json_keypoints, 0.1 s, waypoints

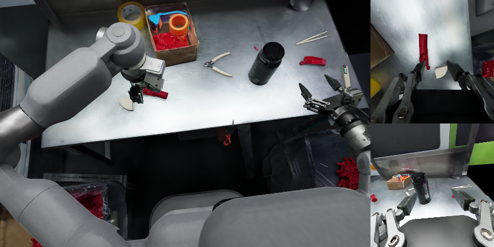R 421 -346 173, 94 23 -25, 23 -97 -1, 88. L 469 188 75, 3 -1 -100, -93 35 -3, 56. Camera 112 81 849, 30 -3 -95, -10 -100 0
{"right": {"points": [308.6, -373.8, 203.3, 408.7, -293.7, 173.5, 434.0, -398.9, 172.2]}, "left": {"points": [465.8, 189.0, 194.7, 433.9, 201.8, 73.6, 504.7, 174.9, 75.8]}}

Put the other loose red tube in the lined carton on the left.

{"left": {"points": [481.2, 170.2, 196.3, 448.9, 183.0, 75.3, 519.9, 156.6, 77.3]}}
